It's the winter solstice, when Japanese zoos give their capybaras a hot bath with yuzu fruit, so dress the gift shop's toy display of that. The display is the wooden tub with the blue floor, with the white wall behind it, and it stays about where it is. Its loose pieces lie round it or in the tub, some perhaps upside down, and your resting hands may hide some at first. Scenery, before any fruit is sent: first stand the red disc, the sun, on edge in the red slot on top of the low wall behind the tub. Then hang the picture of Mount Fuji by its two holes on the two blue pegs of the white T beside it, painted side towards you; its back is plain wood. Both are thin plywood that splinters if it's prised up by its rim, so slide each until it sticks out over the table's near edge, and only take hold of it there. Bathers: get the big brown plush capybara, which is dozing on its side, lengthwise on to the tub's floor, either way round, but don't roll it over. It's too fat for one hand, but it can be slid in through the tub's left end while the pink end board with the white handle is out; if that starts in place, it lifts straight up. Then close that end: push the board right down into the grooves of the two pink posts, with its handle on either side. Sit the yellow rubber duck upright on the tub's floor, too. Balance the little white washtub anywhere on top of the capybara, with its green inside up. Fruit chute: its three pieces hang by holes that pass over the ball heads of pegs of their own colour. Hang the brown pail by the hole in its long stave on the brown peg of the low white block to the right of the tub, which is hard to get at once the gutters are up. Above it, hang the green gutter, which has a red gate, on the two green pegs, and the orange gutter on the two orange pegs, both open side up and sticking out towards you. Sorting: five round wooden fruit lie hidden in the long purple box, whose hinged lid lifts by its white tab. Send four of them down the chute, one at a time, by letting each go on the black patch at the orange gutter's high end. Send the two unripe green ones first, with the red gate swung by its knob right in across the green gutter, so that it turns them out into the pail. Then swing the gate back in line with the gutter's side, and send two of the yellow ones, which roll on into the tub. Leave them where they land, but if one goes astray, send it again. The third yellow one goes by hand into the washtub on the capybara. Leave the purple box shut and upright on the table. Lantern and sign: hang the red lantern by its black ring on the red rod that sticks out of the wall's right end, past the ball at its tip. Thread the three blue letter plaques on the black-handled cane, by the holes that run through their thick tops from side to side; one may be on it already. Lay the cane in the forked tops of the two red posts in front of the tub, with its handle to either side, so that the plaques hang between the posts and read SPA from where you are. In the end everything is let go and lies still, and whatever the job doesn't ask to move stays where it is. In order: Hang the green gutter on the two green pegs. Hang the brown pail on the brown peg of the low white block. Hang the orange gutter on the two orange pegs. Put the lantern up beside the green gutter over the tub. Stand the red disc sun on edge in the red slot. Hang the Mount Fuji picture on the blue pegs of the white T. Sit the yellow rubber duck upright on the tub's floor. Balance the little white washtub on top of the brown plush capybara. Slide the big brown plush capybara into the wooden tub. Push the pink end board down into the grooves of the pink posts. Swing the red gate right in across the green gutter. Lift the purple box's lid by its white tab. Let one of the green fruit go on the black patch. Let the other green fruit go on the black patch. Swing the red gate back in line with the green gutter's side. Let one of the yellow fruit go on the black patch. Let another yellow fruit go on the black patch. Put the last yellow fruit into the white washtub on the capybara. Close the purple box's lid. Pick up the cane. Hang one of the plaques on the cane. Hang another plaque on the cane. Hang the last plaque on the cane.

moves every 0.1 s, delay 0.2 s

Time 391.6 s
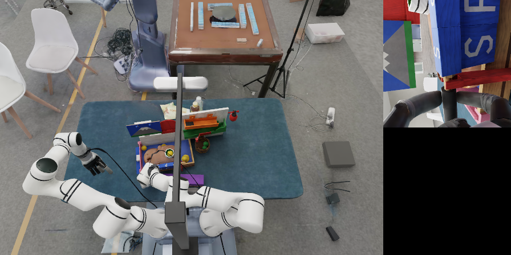C558 R439801366488528595506596473015e486702307 L397772349583549475460585533052e384670310

hold
hold
R501500500500498500490
hold
R500500500500498500490
R499500500500497501490
